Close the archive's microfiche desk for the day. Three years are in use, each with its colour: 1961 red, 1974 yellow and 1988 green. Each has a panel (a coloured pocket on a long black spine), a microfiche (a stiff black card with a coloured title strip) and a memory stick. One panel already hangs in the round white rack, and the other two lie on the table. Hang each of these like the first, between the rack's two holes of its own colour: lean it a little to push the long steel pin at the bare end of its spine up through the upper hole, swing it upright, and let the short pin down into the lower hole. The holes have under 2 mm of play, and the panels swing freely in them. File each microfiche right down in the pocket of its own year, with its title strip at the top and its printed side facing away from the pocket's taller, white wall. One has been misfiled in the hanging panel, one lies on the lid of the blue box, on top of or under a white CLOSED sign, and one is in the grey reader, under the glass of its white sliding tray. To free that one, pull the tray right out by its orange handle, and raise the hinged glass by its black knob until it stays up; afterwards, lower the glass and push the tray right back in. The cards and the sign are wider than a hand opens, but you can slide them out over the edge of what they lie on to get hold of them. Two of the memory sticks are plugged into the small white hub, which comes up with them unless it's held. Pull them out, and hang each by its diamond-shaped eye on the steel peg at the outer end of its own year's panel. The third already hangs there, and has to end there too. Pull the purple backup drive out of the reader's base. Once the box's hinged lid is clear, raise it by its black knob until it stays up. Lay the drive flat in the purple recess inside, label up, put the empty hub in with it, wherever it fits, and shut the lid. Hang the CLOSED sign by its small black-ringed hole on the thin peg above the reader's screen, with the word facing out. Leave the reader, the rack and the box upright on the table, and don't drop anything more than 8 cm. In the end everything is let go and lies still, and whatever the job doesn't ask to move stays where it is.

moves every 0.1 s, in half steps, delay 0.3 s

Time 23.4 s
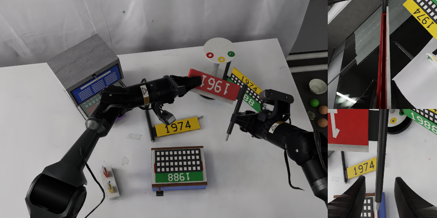C562 R552671336468569564590544498033 L520656356593512535468573560011

R573452463570506454500 L519570526420450476490
R565450464568506456500 L515572524419446474490
R548458474553506464500 L510572519419442470490
R535464480542504473500 L506572515421440468490
R521476490524504485500 L501574510426436465490
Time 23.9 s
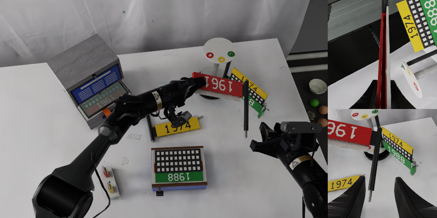C562 R565662326484545588598518509033 L524666361583520551466592518011

R510486499513502494500 L497576508430432465490
R506490503506502499500 L490582501434430464490
R503492504 L487584494436430464490
R503492504 L481584488442426461490
R503492504 L480582481448424461490
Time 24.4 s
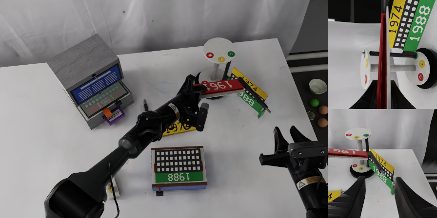C562 R571657321490526596600502509033 L526679363562535570493592460011

R502494502 L477578477456420460490
L473576475462418463490
L469574474470418464490
L469572474476420465490
L475568477484424464490
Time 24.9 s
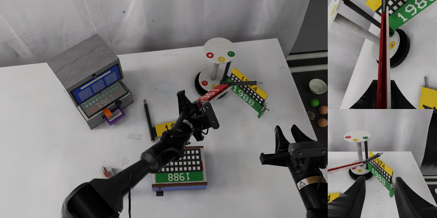C562 R571656322491525597600501509033 L523696359532551579543567439011

L480564479489424460490
L493546489496428451490
L502530496501432446490
L517510510506446454490
L530496522508460465490
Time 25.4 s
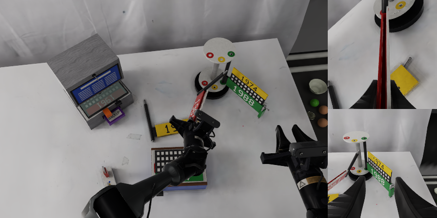C562 R571656322492524597600502508033 L519712353502561580585541467011

L535488528506478481490
L537486531505490491490
L524488521
L509490511503500504490
L497492506505500507490
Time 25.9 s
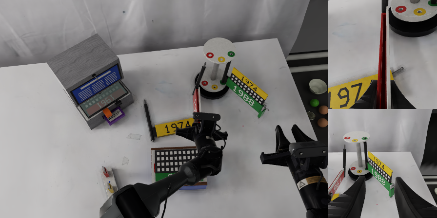C562 R571656322491524597600502508033 L525715355493561579599515497011

L495492505505500507490
L498490504505502507490
L497488506505502505490
L497490506505502505490
L497490506
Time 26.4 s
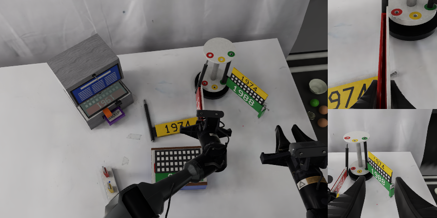C562 R571656322491524597600502508033 L528715357492561579599514499011

L498494502
hold
hold
hold
hold
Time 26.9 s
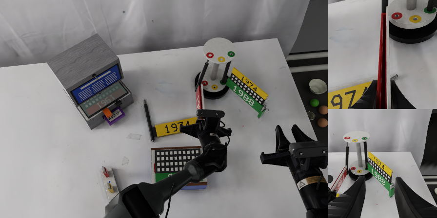C562 R571656322491524597600502508033 L527714357492559580599516498011

hold
hold
hold
hold
hold
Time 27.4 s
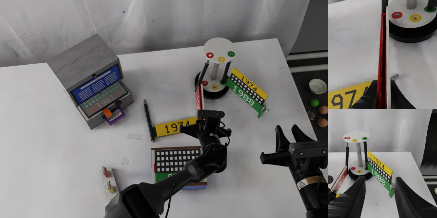C562 R571656322491524597600502508033 L527715357492559580599517498011

L504490502502500496490
L507482505505500495490
L505484505505500495490
L506490503
L508484503
L508480503
L510474503
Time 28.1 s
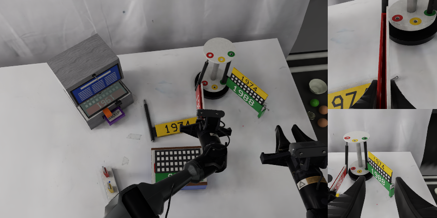C562 R571656322491524597600502508033 L527713358492558581599516499011

L508472503
L509470505
L509466507
L511468507504504497490
L511472507504504497490
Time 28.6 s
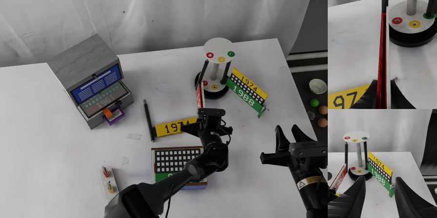C562 R571656322491524597600502508033 L528712357492559581599515499011

L511474507507502495490
L509476507505502495490
L507480505505502495490
L507480507505502495490
L507480505505502495490
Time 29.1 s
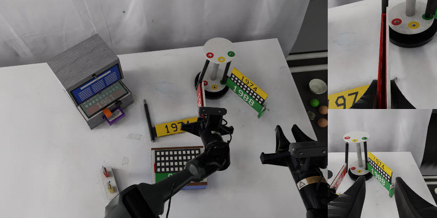C562 R571656322491524597600502508033 L528710357491559580599517499011

L507482505
L504490502
hold
L500508500
L498510500
L498508498
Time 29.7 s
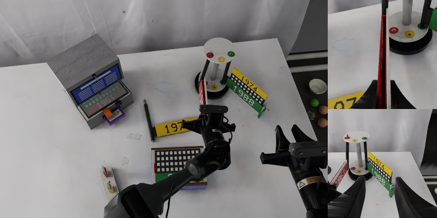C562 R571656322491524597600502508033 L529706358494557582599514498011

L498508500
L498508500
L498508500
L498508500
L498506500
L498506500
L504508502502500496490
L509508505505500491490
L515508506508500485490
L517506506510500483490
L519504506508500483490
L520502504506498483490
L514500504503498488490
